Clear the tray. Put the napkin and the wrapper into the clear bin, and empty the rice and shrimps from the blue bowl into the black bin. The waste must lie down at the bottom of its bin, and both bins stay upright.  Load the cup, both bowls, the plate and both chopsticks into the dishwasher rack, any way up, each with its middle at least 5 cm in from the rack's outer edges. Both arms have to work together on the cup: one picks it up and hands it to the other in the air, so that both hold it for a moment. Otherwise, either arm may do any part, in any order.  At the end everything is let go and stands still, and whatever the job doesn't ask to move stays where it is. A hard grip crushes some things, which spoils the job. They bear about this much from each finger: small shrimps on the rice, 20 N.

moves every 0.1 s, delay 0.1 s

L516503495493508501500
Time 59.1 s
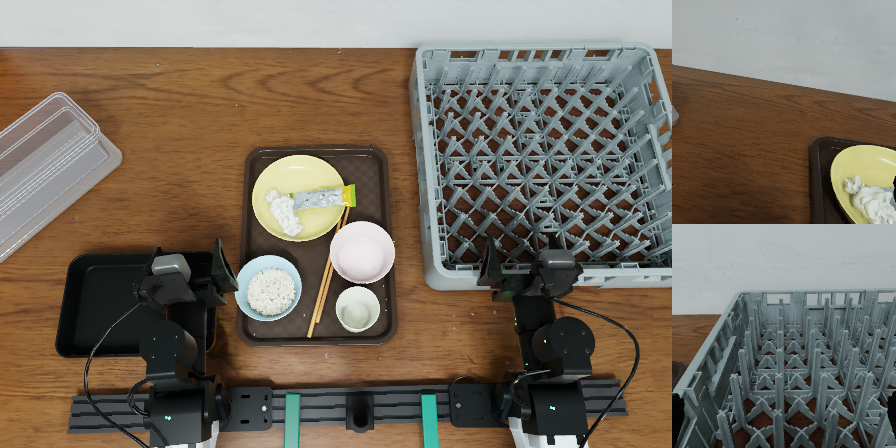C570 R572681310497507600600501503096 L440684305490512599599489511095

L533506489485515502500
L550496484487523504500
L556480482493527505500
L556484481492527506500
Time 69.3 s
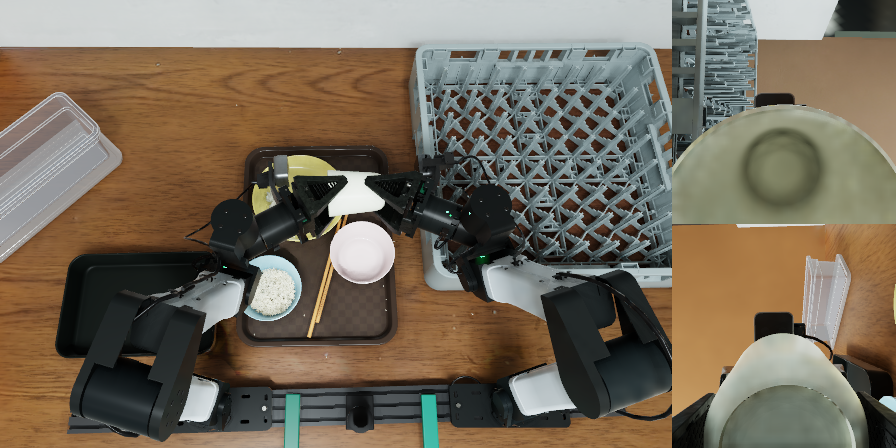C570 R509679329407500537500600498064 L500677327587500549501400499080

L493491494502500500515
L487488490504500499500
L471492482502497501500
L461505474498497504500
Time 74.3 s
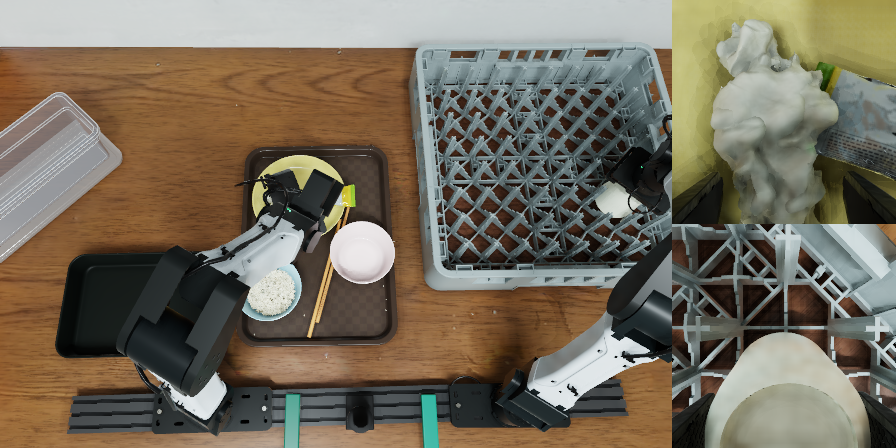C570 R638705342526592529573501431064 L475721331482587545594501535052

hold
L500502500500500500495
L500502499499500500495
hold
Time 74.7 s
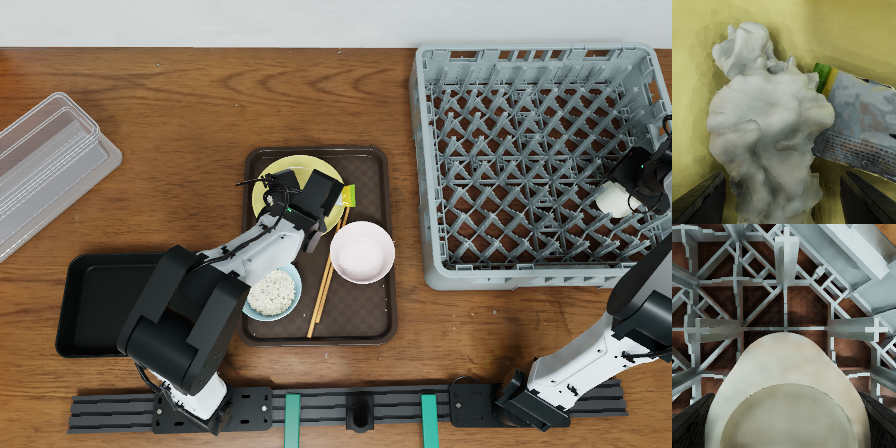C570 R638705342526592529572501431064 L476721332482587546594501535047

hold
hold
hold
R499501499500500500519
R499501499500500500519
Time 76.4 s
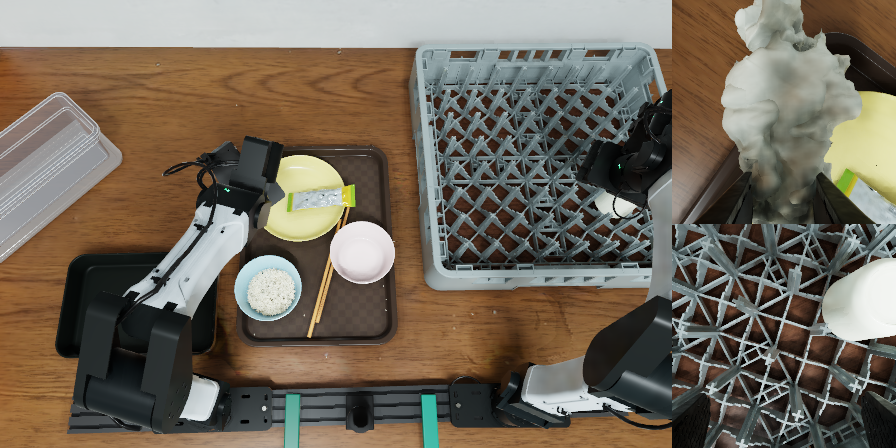C570 R605685336510593536594503466069 L452701340483586549575479562025

R409507491491461506493 L431472527506467478500
R409509490490461506495 L432474527507467478500
R410507488490462506492 L431473526508467478500
R410506487490462506494 L430471527510467478500
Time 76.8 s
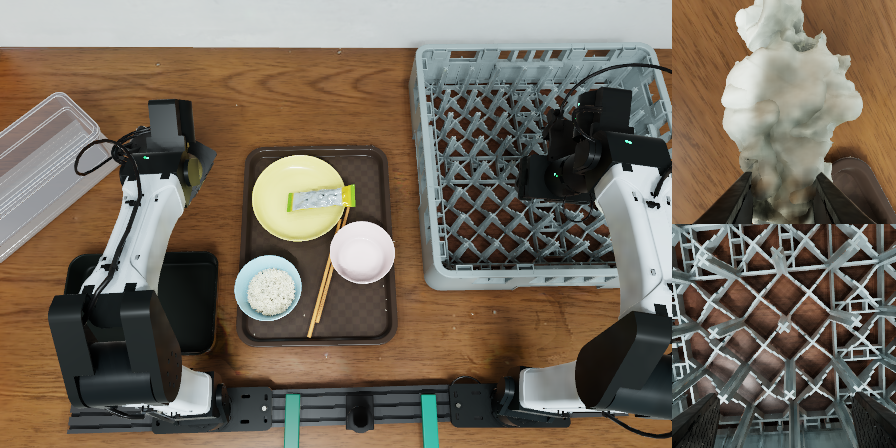C570 R576688333493597525600506504060 L427693348482587547542464583025

R411505488491463507493 L429470527511467479500
R411502492492464507495 L429471527512467479500
R411500492492464507493 L429471527513467480500
R410500492492464507495 L429472527513467480500
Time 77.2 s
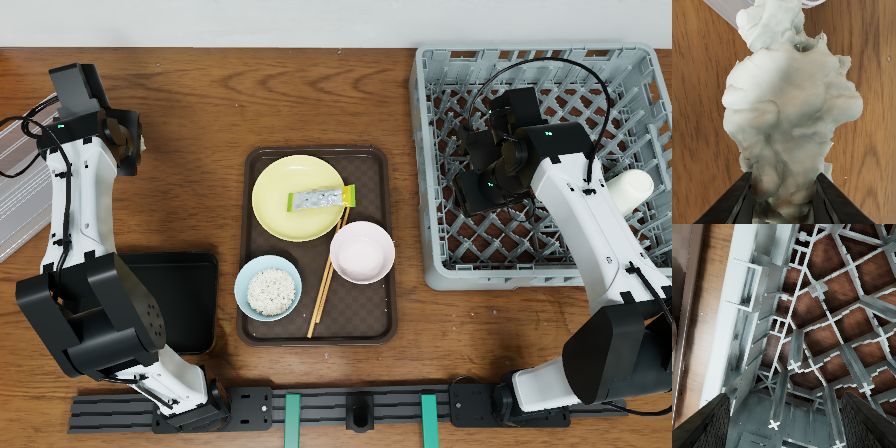C570 R548690329483598508591513539050 L401684356481585548502451587025

R422520492493469506495 L431476525513467481500
R435538493494474506500 L432480525513468481500
R456542493494482504500 L434490523513469482500
R471540489493487503500 L435498522513470483500
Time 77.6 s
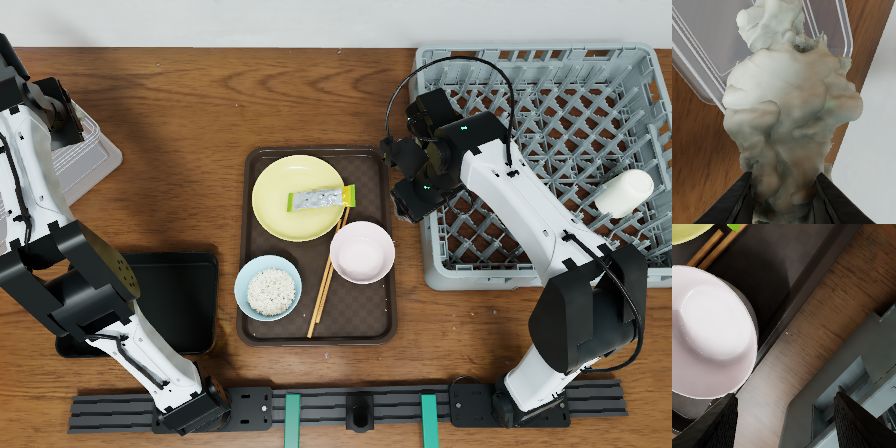C570 R526699329478598497577519562046 L377677365478583551465444575025

R483526488495491502500 L447504517511475485500
R489514490496494502500 L458505513510479488500
R491507491497495502500 L477500508507486492500
R492506492497495502500 L490496504505492495500
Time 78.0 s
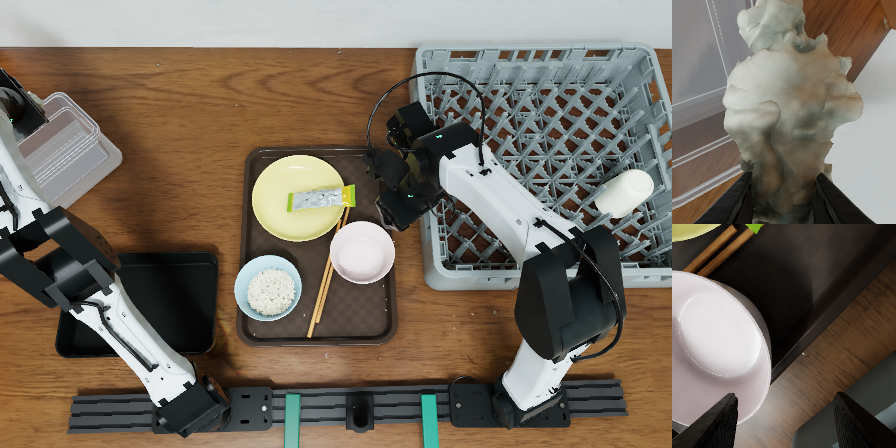C570 R524705328479598495574520564046 L363680369476582552445444562025

R492506491497495502500 L496494502504496497500
R492506491497495502500 L496495501503498498500
R493505493497496501500 L496497500502498499500
R496504496498498501500 L496498500
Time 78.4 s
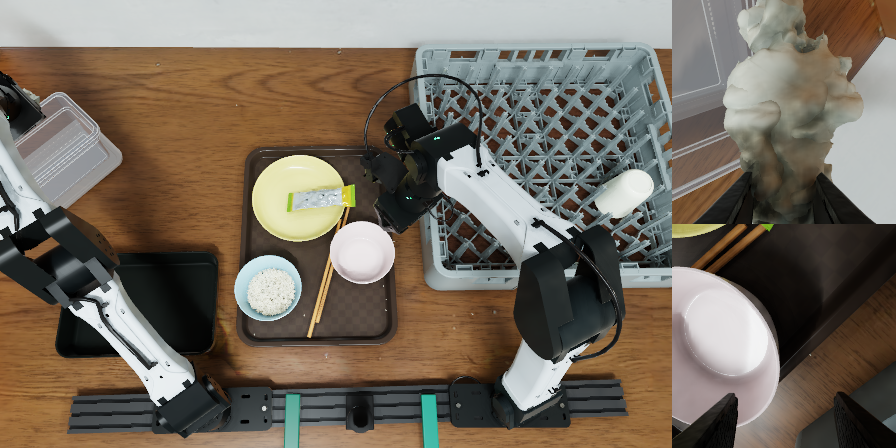C570 R523705326478597492572522566046 L362679370476581554441444558025

R498502498 L497500499
L497500499
L497500499
L498500500
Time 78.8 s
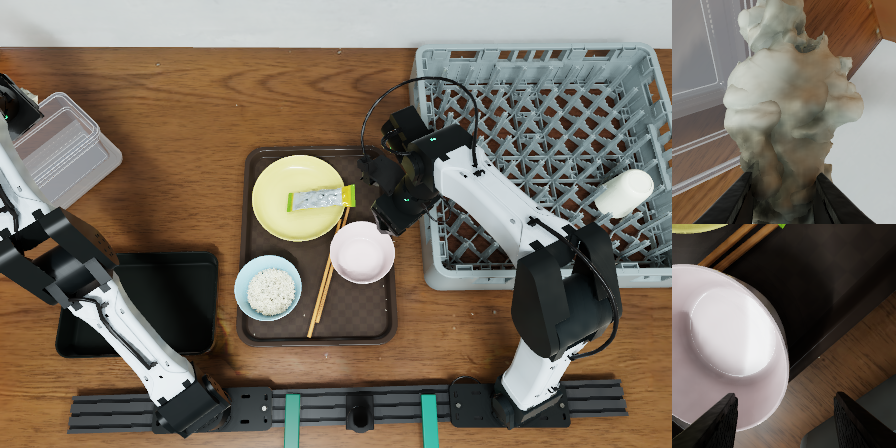C570 R522706326477597491571523566046 L361679369476581554440444557025

hold
hold
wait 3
R497515499497500498500 L505509497496499498500
R494531497493500496500 L510519494492498497500
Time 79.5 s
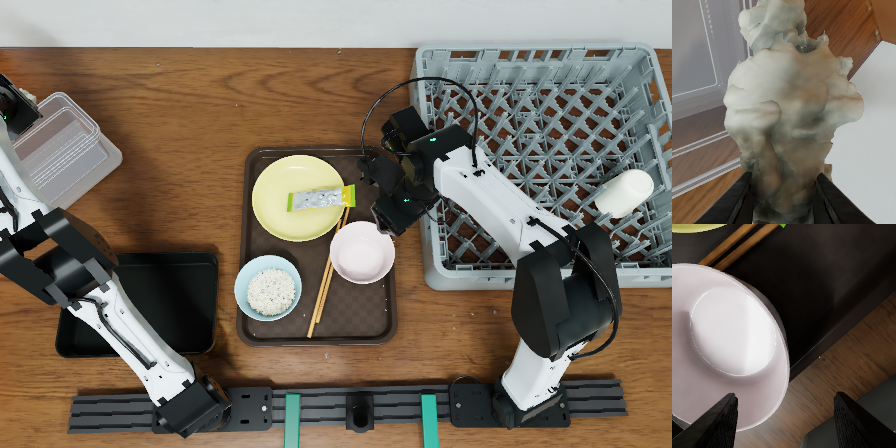C570 R522706326477597491571523566046 L361679369475581554440444557025

R493540495490499495500 L510537494489498495500
R495539493490499495500 L507551496487499494500
R497522497495500497500 L506564495486499492500
R498507501 L505568496486499493500
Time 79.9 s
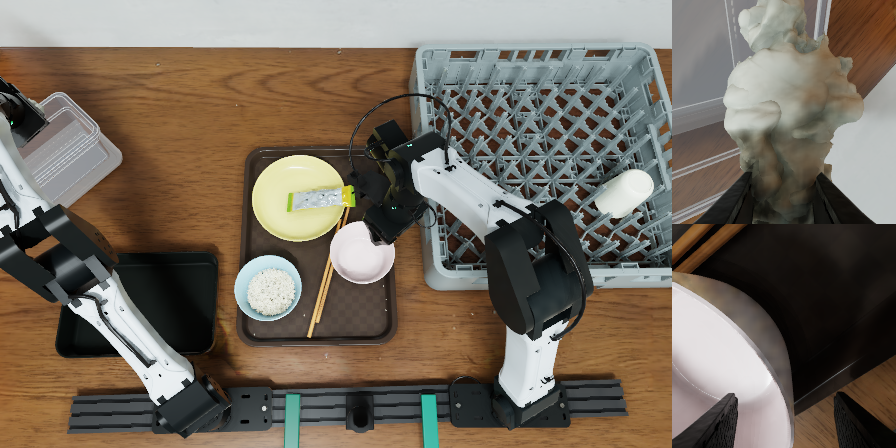C570 R520719323483596480570526566046 L361691368481587546435454560025

L505551497489500495500
R500499502 L505538496491500497500
R500499502 L505522497494500499500
R500499502 L504508498497500500500
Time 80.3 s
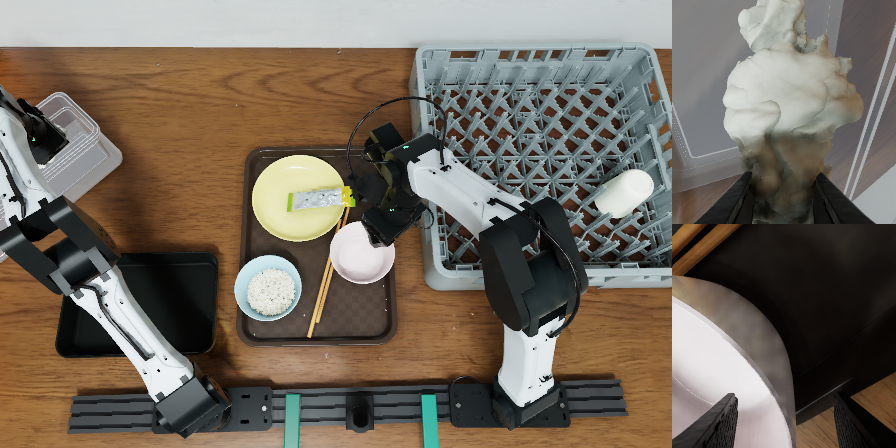C570 R520720323483596480570526566046 L362706368486591538432463564025

R500499502 L504502498
R500499502 L504502498
R500500502501501500460 L504502498
R500500502501501500460 L504502498
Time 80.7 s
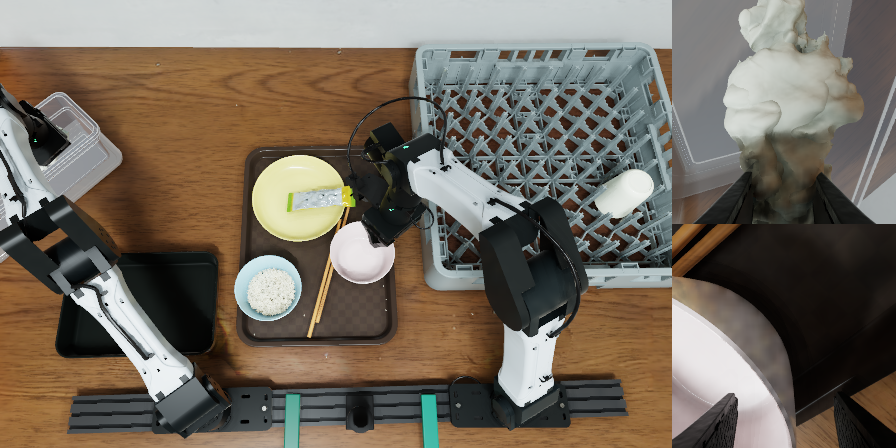C570 R520720323483596480571526565022 L362706368486591538432463564025

R500500502500500500478 L504502498498500501514
L504500499498500501514
R499477505507500503500 L503496499499500501509
R497453510513500507500 L501492500
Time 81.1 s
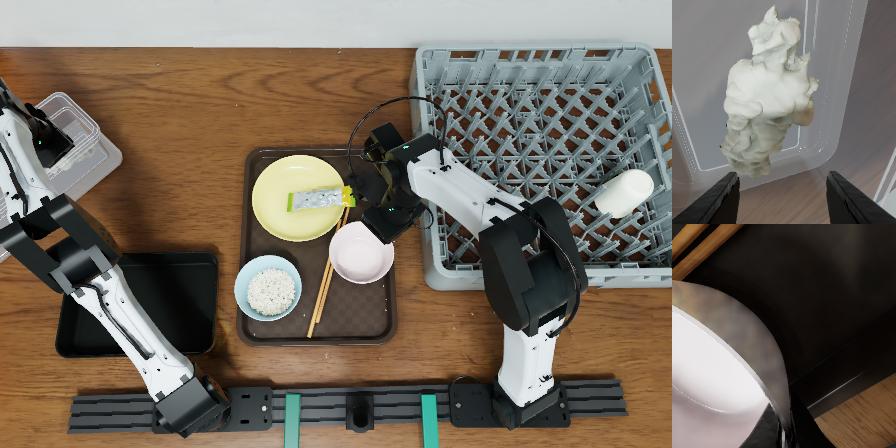C570 R520720323483597481571526565005 L363708367486592536433464565038

R513430507514506507497 L499465500505500504500
R528414503513511506497 L499438500510500507500
R545415500510517504497 L510417498510510509500
R555421503508522503497 L520406496509519511500
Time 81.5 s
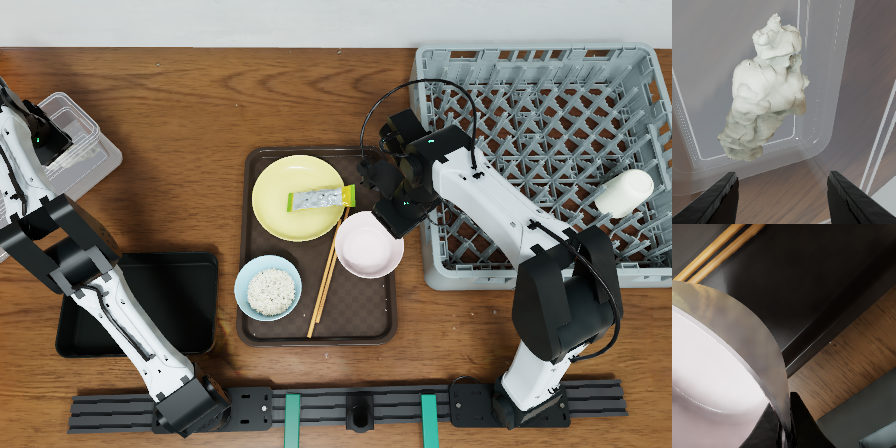C570 R526699322478597490575524561005 L363698367483591539434460564038

R566438502507526502497 L533428496506532512500
R573451501507529501497 L541451498504542513500
R581468497507531500497 L551481495500550512505
R585481494505532499497 L554501494499554511505
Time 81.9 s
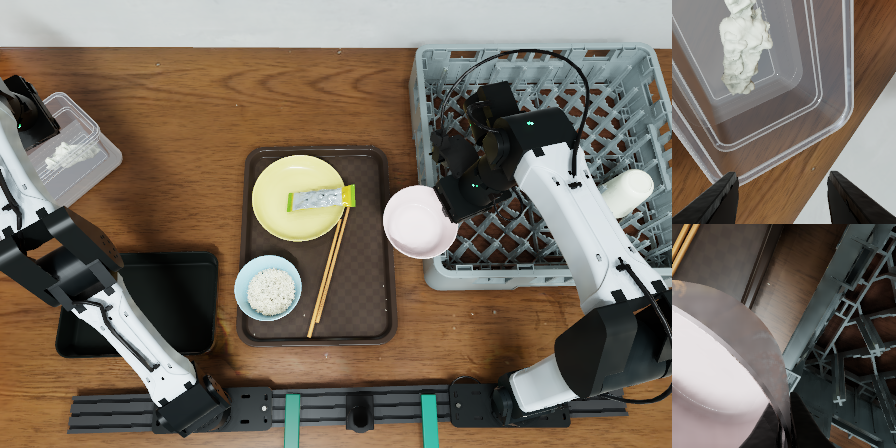C570 R551683323475597502591522536005 L374681363487588546463453580041

R587492488503532499497 L557512493499557511500
R587499485501531499497 L558512492501559512500
R586500484501531500497 L560506493505561512500
R585498485501530500497 L560502493507561513500
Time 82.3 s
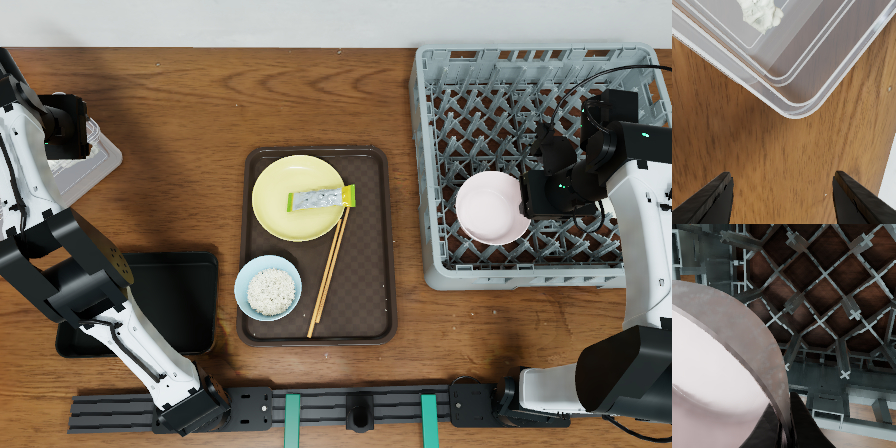C570 R578682321478597512598522502004 L390688360502590543508457590043

R583498486502528500497 L560500493510561512506
R581498489503527499497 L560501492512561512506
R566499494504521499497 L560502492514561511505
R551500497504516498497 L560502492516561510500
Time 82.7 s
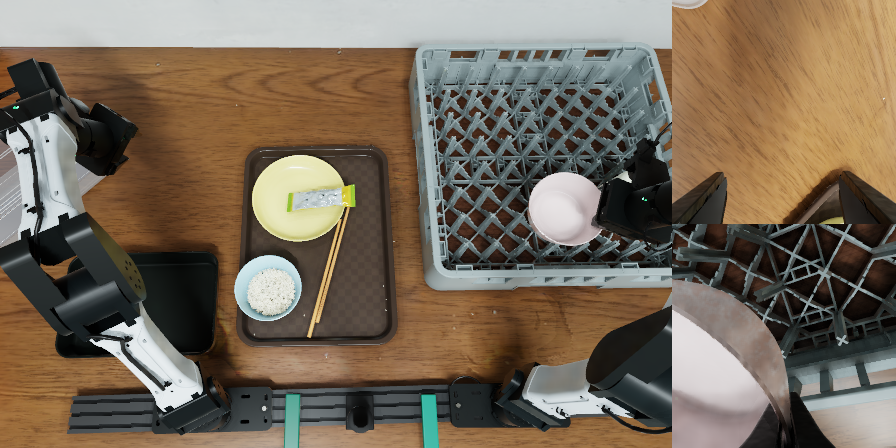C570 R606683316483597518592522467004 L408693356519590540560457568049

R527497500503508499497 L561502492518560509500
R514495502503503499497 L561502491519560508500
R507493503503501498497 L561501490521559507505
R506492503503501498497 L561501491523559506505
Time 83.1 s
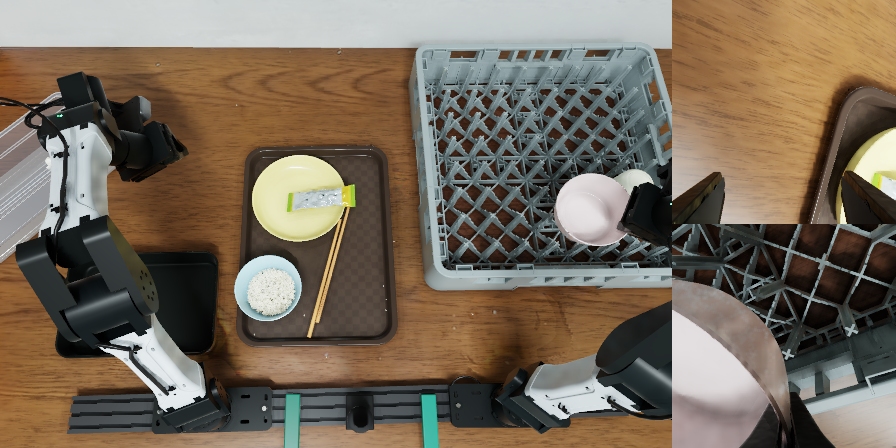C570 R615685315485597520588522459004 L428698352535587533591459511053

R505492503503501498497 L561501490525558504500
R505492503503501498497 L562501490526558503500
R505494502503501499497 L562501489527557501500
R503496501 L562501489528557500500
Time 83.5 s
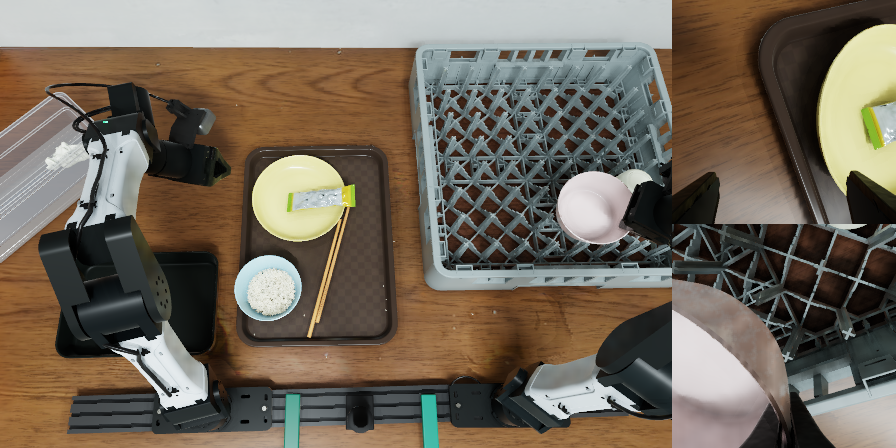C570 R616684316486597521588522459004 L446703348548584525582467453055

R501497500 L562501489530556498506
R499497501 L562502489531555496506
R499497501 L561503487530553494505
R499497500 L560505486529551493500
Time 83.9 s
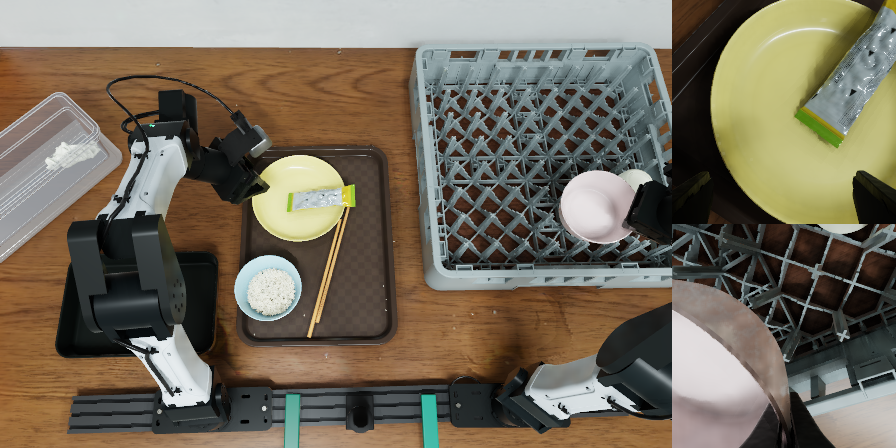C570 R616683316487597522588522458004 L464705345559579517543487411061

R499498500 L551506488525543492500
L543509489520536492500
L526509492512523493500
L515508495506514494500
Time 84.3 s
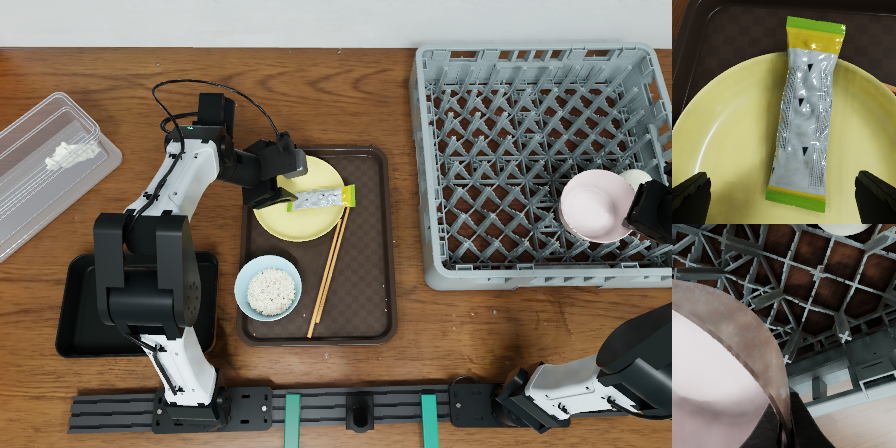C570 R616683316486596523588522458004 L478706343565575510506508401062

L508506497502508494500
L506506498500505495500
L505505498499503495500
L505504498499502495500
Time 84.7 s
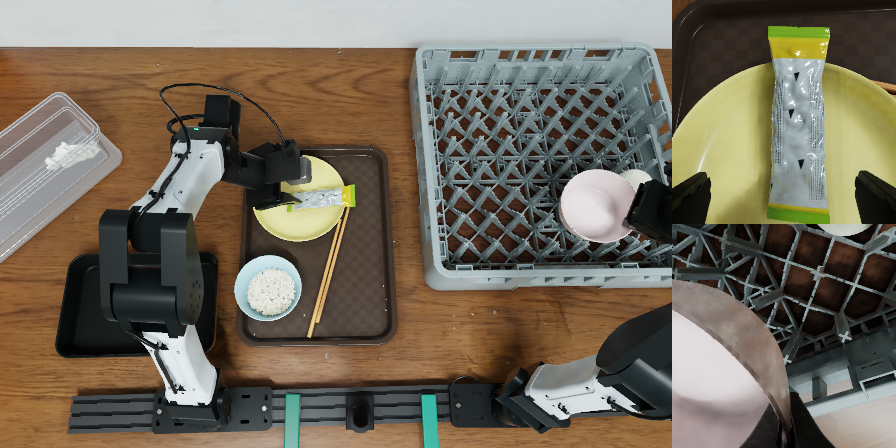C570 R616683316486596523588522459004 L478707343567574509501511401062

L504503499499502495500
L503502499499501497500
L502502499
hold
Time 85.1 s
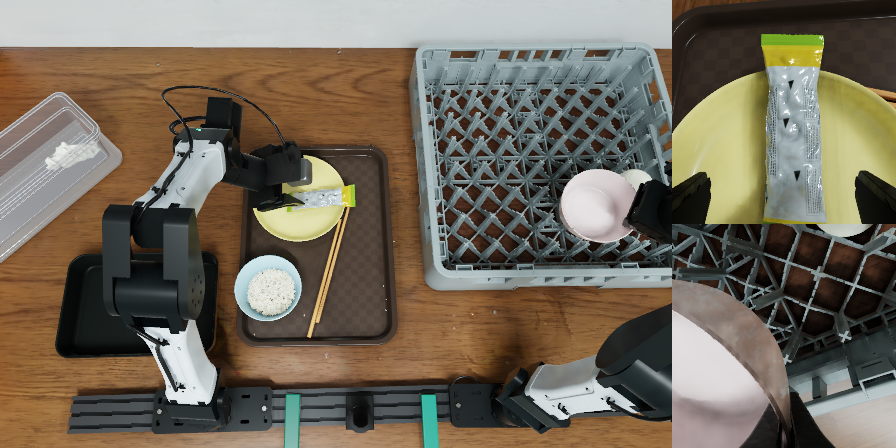C570 R616683316487596523588522459004 L480707342569572507500510401062

hold
hold
hold
R498518499494500505497 L504511500499501500500
R497536499488500510497 L509520501498502500500
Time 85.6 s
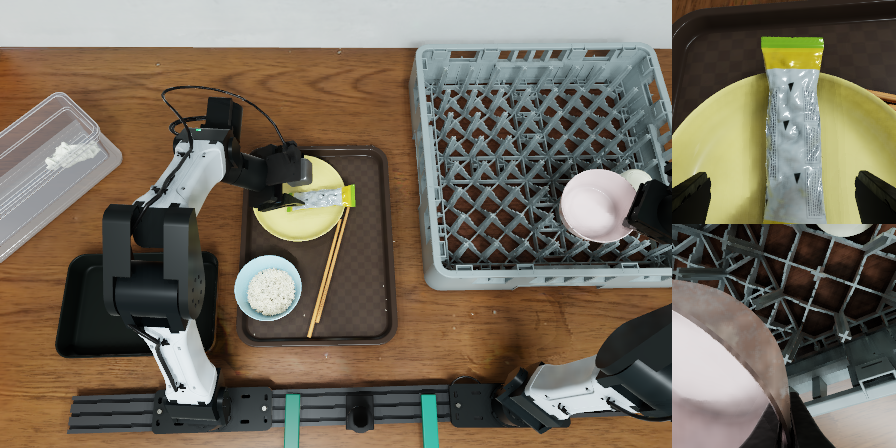C570 R616683316487596523588522459004 L480708343570571508500511401062

R496546499485500513497 L507532499495502501500
R496549498484499514497 L505538496492501501500
R496532498489499509497 L502534497493500501500
R496518498493500505497 L500528498494500501500
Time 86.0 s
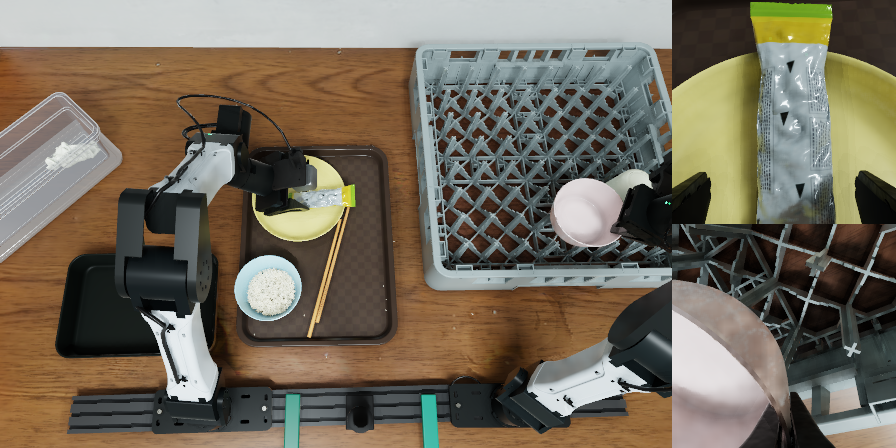C570 R616695316476597511586526456004 L481719343570572502498505400062

R497510499496500503497 L500515498497500501500
R497509499496499503497 L501506500
R497509499496499503497
R497509499497499503497
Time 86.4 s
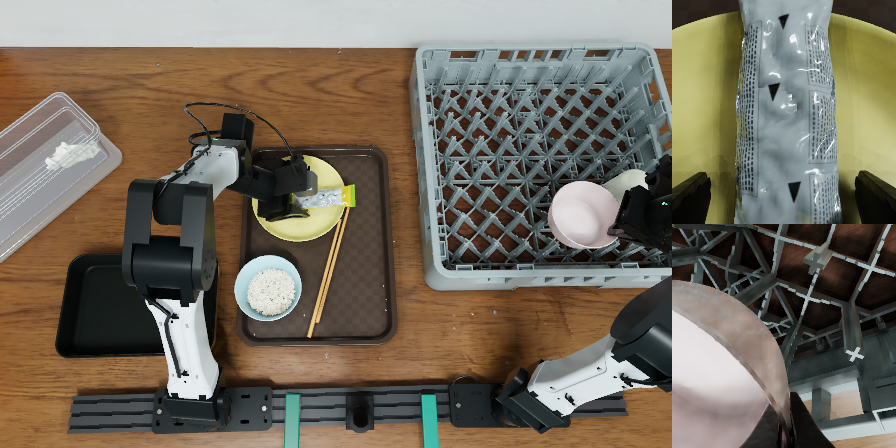C570 R616695316475596510585526455004 L481723342570572500498502400062

R498507500498500502497
R498504500
R498503500
R499502500499500501523 L500500501500500500494
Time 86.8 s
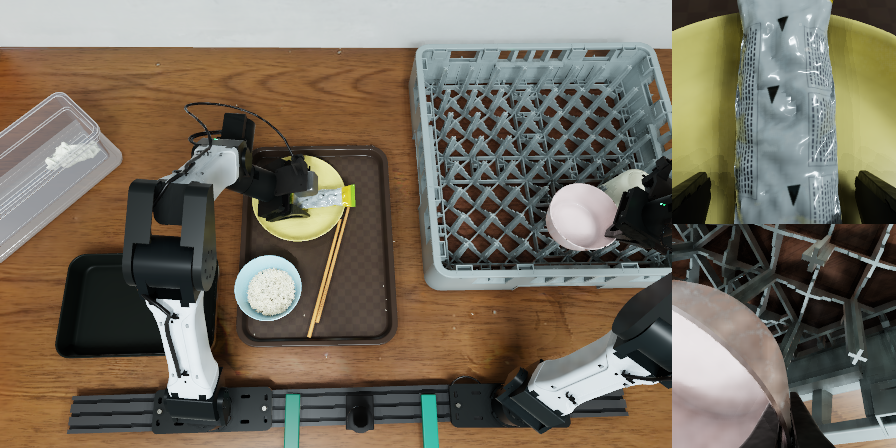C570 R616697316474596508585527455004 L482723342570572500498502400062

R499502500499500500523 L499500501500500500494
R499501500500500500515
R500501499
R499479498506500495500 L499500501500500500472
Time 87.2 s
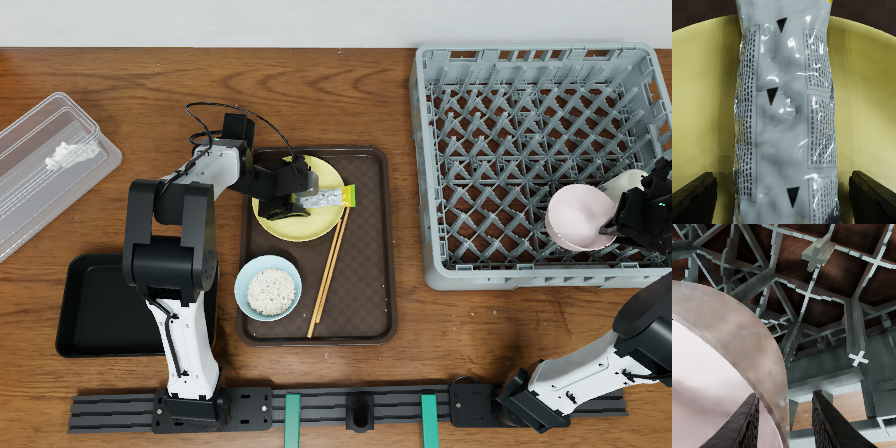C570 R616697316474596508585527455026 L482723342570572500498502400057

R498457497512500489500 L499500501500500500472
R480444504515496490500 L499500501500500500487
R461441509514492492500 L500500501500500500493
R441461520510487499500 L500478506506500500494
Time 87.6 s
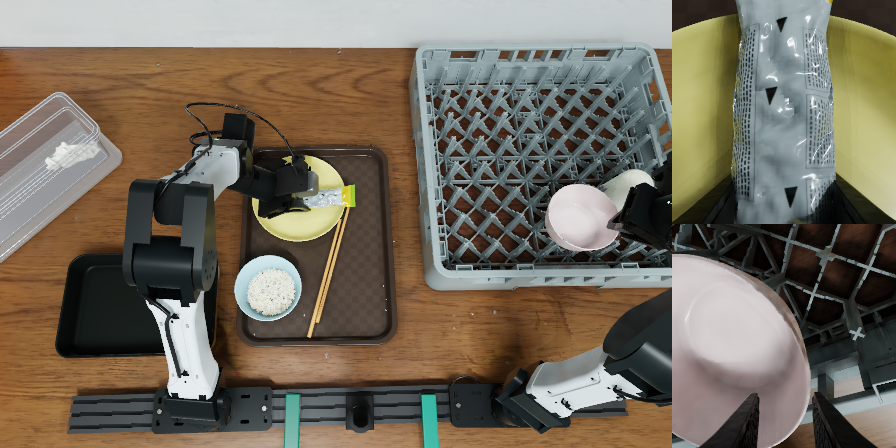C570 R610684316481597517589525461026 L482723342570572500498502400036

R432478527508485503500 L500456511513500499494
R427495529503485507500 L476446511516495504504
R425504528500485508500 L452440509519490509500
R426510528500486508505 L429448503516486513500
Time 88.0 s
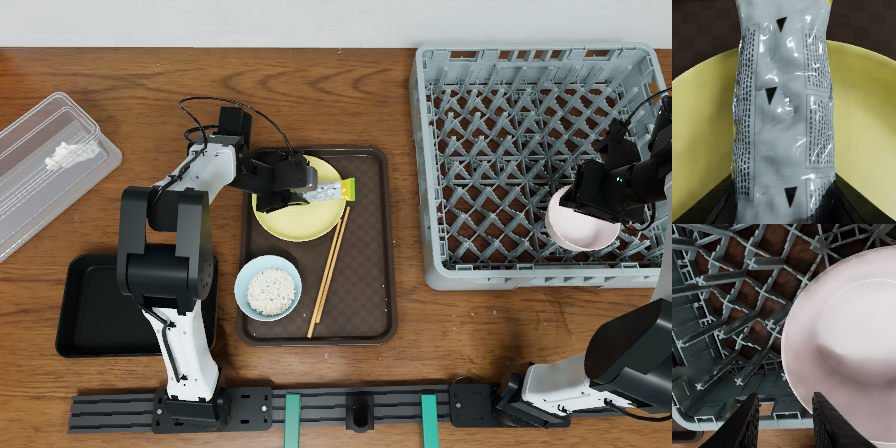C570 R586681325472595516593530481026 L478712345568573511501514401036

R427514529500486508506 L417463497512483517500
R427515527499486508500 L415474494509483519500
R426515526499486508500 L416477492507484520500
R427513529500486508500 L416475492506484520500
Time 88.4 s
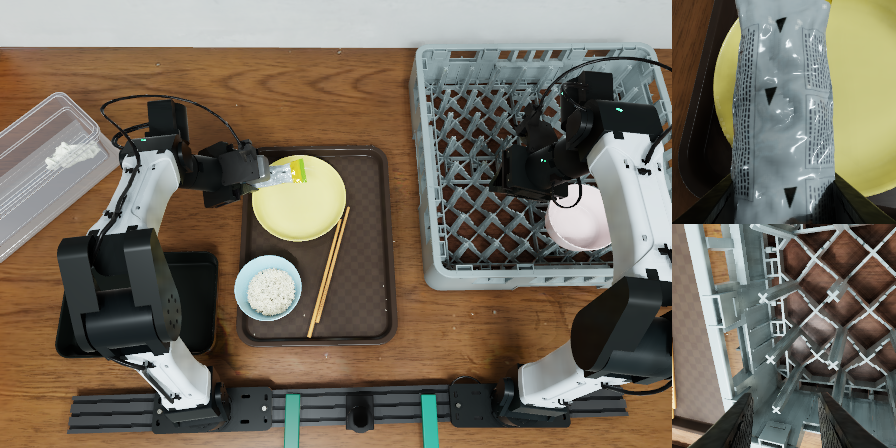C570 R560687334463593508593537499031 L451702344552580529518523404036

R426512529500486508500 L415473493506483521500
R427515529499486508500 L415469495506483522500
R427520528499485508500 L413463498507483522500
R430526527499485507505 L412461500506483523500
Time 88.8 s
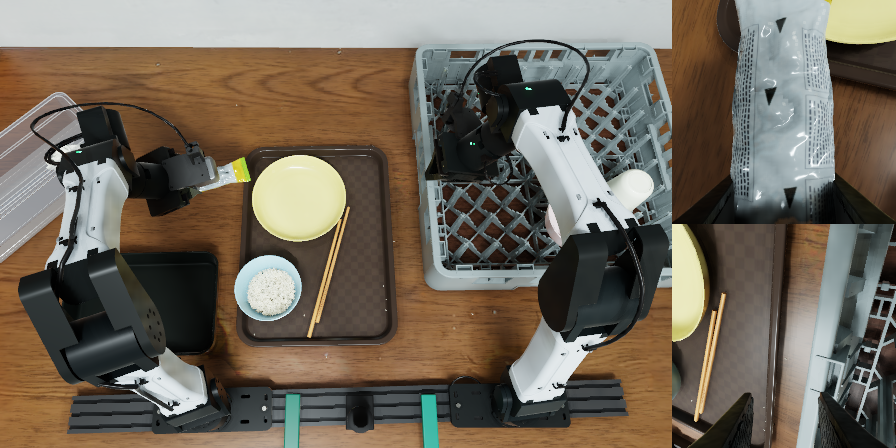C570 R536694343456590498589544514031 L426698340531588537531527409035

R431529526498485507505 L412463498505483523500
R434531525498486507500 L412462497503482523500
R437533523498486507500 L412463495501481522500
R451527517498489506500 L411465495499480522500
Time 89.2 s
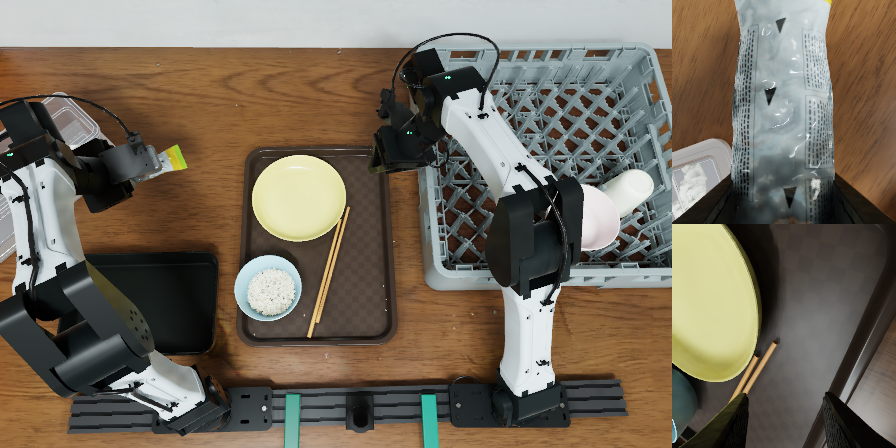C570 R513707352451586488583550526036 L399687340505590544542538417035

R462520512499490505500 L411471493497480521500
R479507507501494503500 L411474490495479520500
R489499506503496503500 L411472489495478520500
R495496503503497502500 L410473489494477520500
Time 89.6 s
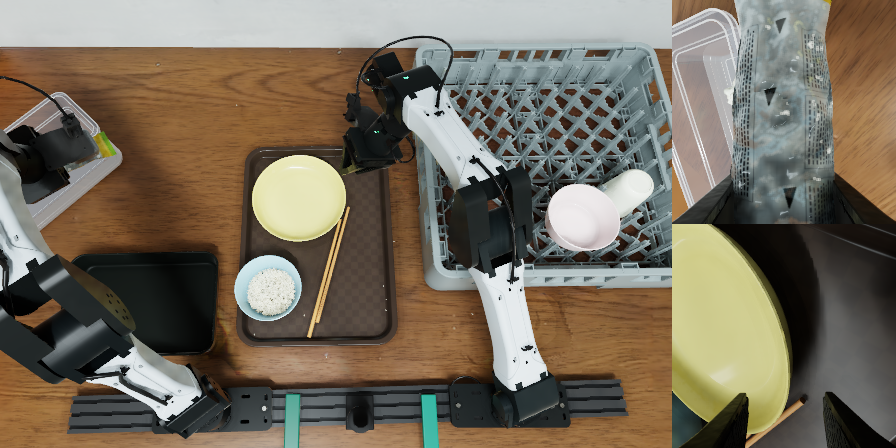C570 R504712355450585483580553529036 L373679339480590539550544425035

R496497502502497502500 L410475488494476520500
R497499501502497501500 L411486487494475519500
R497499501502497501500 L413495485493475518500
R498501500 L429500484493478515500
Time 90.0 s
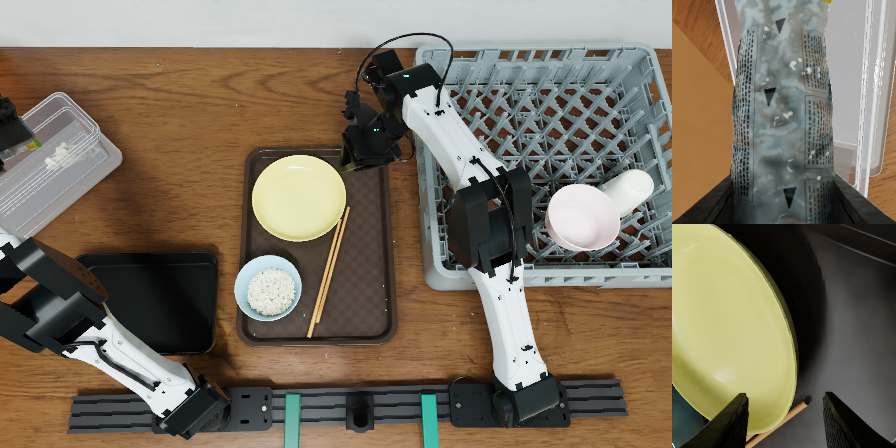C570 R504711355449584483579553531036 L346675338457586528556550434035

R498501499 L444500485495482512500
L467494487497487509500
L481488489499491507500
L490487490500494505500
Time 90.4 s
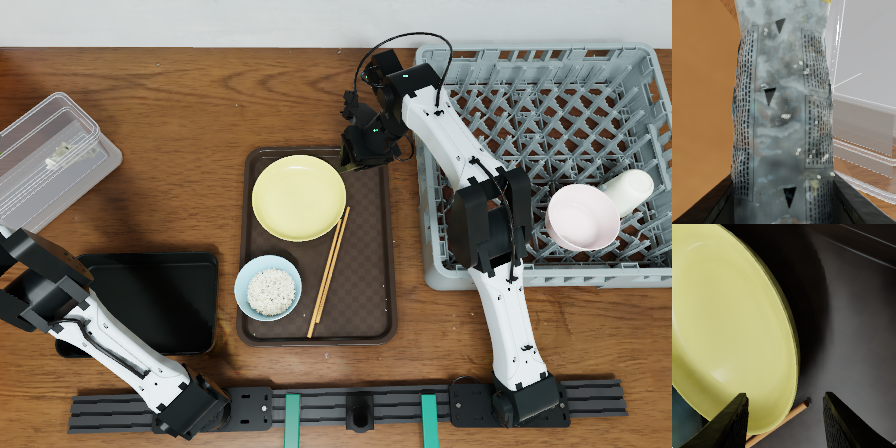C570 R503711355449584483578554532036 L335678337449584519560551438035

L492489492500495504500
L493490492500495503500
L493490493500496503500
L493493494501496503500
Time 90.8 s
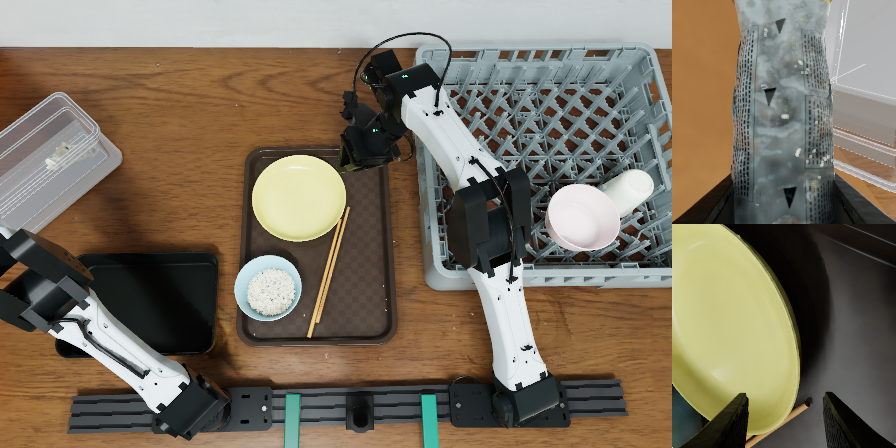C570 R503711355449584483578554533036 L334675336446582517560552440035

L495499495
L497501496
L500502498
L501502499
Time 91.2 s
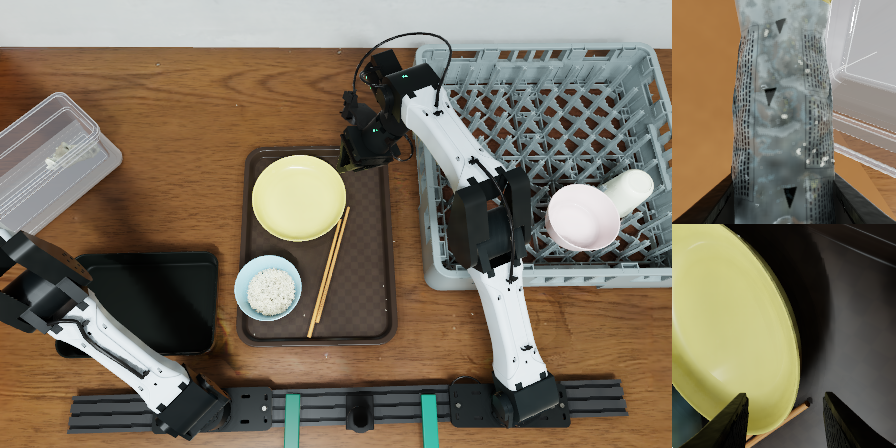C570 R503711355449584483578554533036 L333675335444581516561553441035

L502502500
hold
L501497500
L501494501
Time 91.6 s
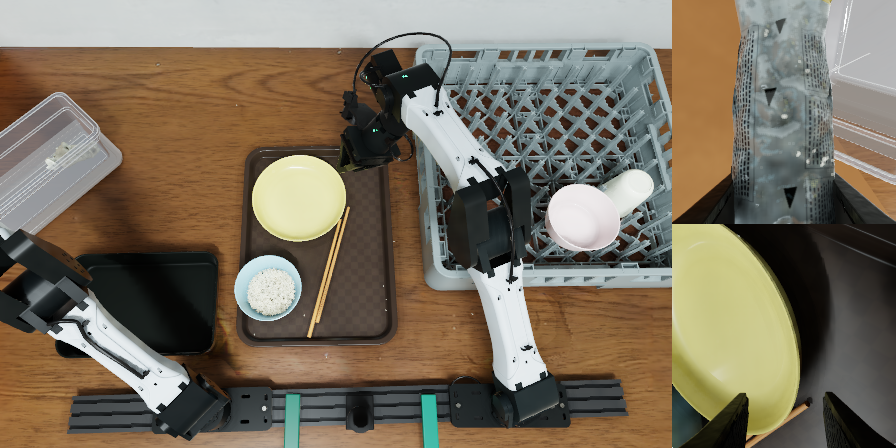C570 R503711355449584483578554533036 L333677334445582515562552441035

L500493501
L501494501
L500493501
L501494501
L500494501
L501494501
L500494501
L500494501
L500494500
L500495500
L500496500
L500496500
R496514498497500499500 L500511500498501498500
R492528495495500498500 L500526500496501495500
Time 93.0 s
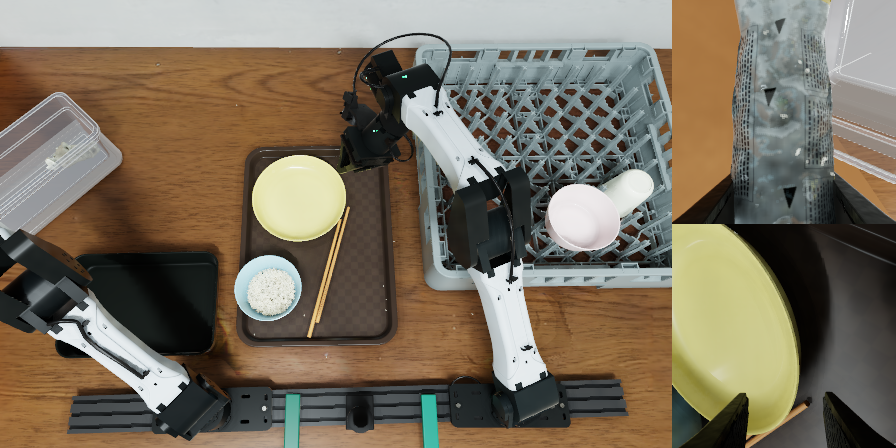C570 R503712355449584482578554532036 L333677335445582515562552441035

R488536493494499498500 L499544500493501492500
R485535492495498498500 L499562500491501489500
R489521495498498499500 L499578501489501487500
R494508499 L500589500487501485500
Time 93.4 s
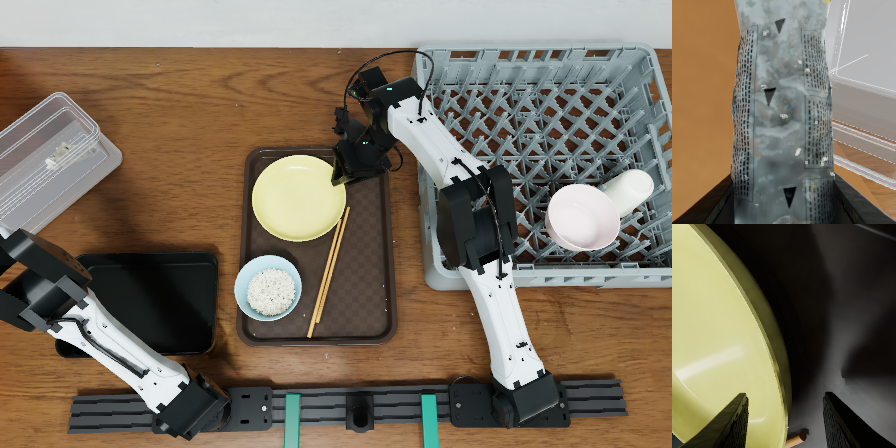C570 R500722352452584476579554531036 L332680335447583513563550440035

R498501502 L501581499489501486500
R500500503 L501568498491501489500
R500500503501501500490 L501547498494501492500
R500499503501501500490 L501536497495501494500
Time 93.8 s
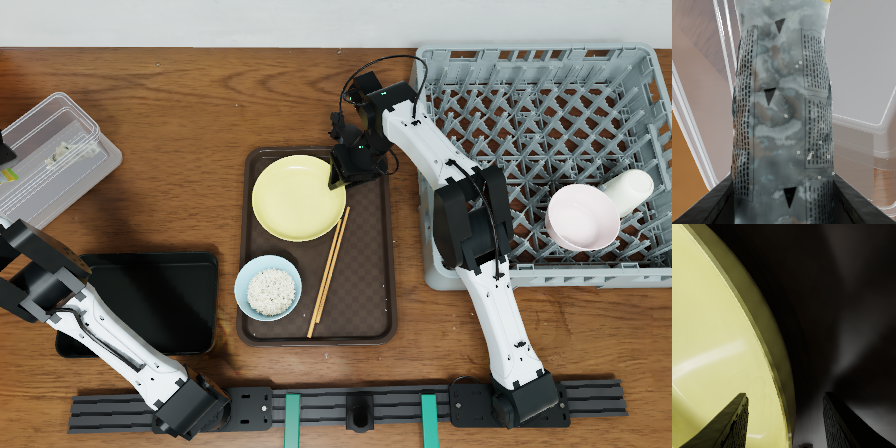C570 R499724351452584476578553531031 L332697335454589506566539436035

R501499503501501500495 L501533498496501494500
R501499502 L501534497496501494500
R501499501 L501533498496501494500
R501498501 L502534497496501494500
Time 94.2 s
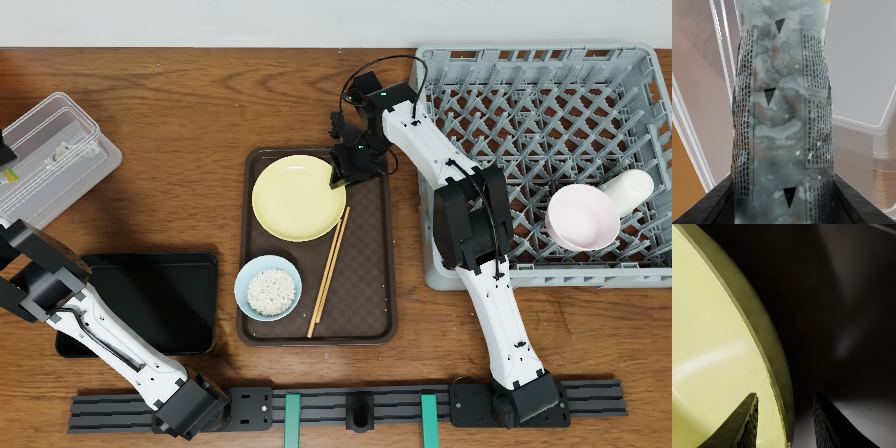C570 R499724352452584476579553531027 L332697335455589506567538436035

R500497502 L502531498496501495500
R500497502 L502522498497501496500
R500497502501500500474 L503514498497501497500
R500497501501500500474 L502508498
